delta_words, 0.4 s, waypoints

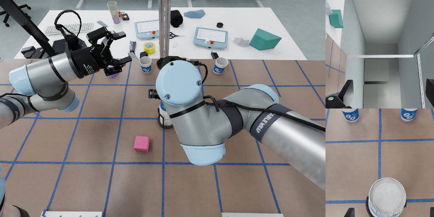R 27 454 313, 1 87 50, 100 0 -2, 87. L -111 306 406, 87 0 50, 0 -100 0, 88. Camera 734, 0 87 49, 100 0 0

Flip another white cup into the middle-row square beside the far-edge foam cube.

R left 3 down 56 away 27 tipaway 0 open 1 L tipaway 0
